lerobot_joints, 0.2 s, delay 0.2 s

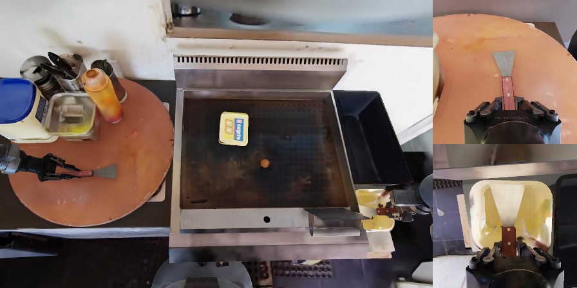R joints -153 11 113 97 -11 1 -86, 275 -640 60, -1 -16 -99, 100 -7 1, 26. L joints 151 12 -93 -65 -47 -19 84, 422 432 44, 0 -66 -75, -100 -1 1, 22. Camera 149 0 965, 39 -5 -92, -2 -100 5
{"right_j1.pos": -153.3, "right_j2.pos": 11.0, "right_j3.pos": 113.2, "right_j4.pos": 97.2, "right_j5.pos": -11.0, "right_j6.pos": 0.8, "right_j7.pos": -86.1, "right_grip.pos": 26, "left_j1.pos": 151.4, "left_j2.pos": 12.2, "left_j3.pos": -93.0, "left_j4.pos": -65.2, "left_j5.pos": -47.5, "left_j6.pos": -19.4, "left_j7.pos": 83.6, "left_grip.pos": 22}

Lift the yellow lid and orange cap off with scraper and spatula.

{"right_j1.pos": -149.1, "right_j2.pos": 19.6, "right_j3.pos": 116.7, "right_j4.pos": 93.2, "right_j5.pos": -3.4, "right_j6.pos": 13.3, "right_j7.pos": -82.9, "right_grip.pos": 0, "left_j1.pos": 145.8, "left_j2.pos": 3.9, "left_j3.pos": -95.3, "left_j4.pos": -78.2, "left_j5.pos": -43.0, "left_j6.pos": -5.5, "left_j7.pos": 79.3, "left_grip.pos": 0}
